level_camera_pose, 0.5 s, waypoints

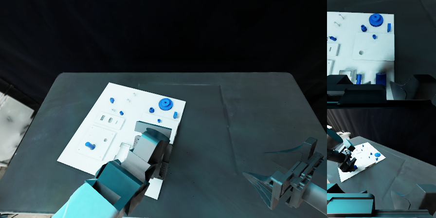R 218 369 54, -48 53 70, 83 0 56, 73. L -51 495 83, 13 86 49, 96 1 -27, 59. Camera 530, -2 86 51, 100 3 0
R554592263452553570583500556073 L487624271513586549596501473059

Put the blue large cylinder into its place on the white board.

R554592264453554570583500556073 L487624271513587547596500473019
